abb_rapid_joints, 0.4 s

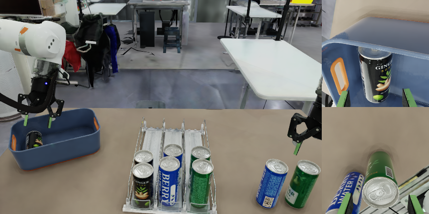R joints 21 -46 -11 -159 -9 114 58, 301 -361 158, 0 0 -100, -65 -76 0, 66. L joints 12 24 -15 -95 14 90 -35, 530 435 93, -46 17 -87, 39 -84 -38, 64. Camera -153 20 558, 87 -1 -49, 0 -100 1
T_ROB_R: MoveAbsJ [20.6,-46.1,-10.9,-159.1,-8.5,113.6,57.6], vmax, fine, tool0;
T_ROB_R: g_MoveTo 65.6;
T_ROB_L: MoveAbsJ [12.4,23.9,-15.5,-95.2,14.0,89.6,-34.6], vmax, fine, tool0;
T_ROB_L: g_MoveTo 63.7;

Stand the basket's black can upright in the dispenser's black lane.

T_ROB_R: MoveAbsJ [23.9,-43.0,-8.2,-153.4,-5.1,110.1,57.8], vmax, fine, tool0;
T_ROB_R: g_MoveTo 33.6;
T_ROB_L: MoveAbsJ [12.9,25.0,-14.5,-98.8,14.9,94.6,-34.3], vmax, fine, tool0;
T_ROB_L: g_MoveTo 63.9;
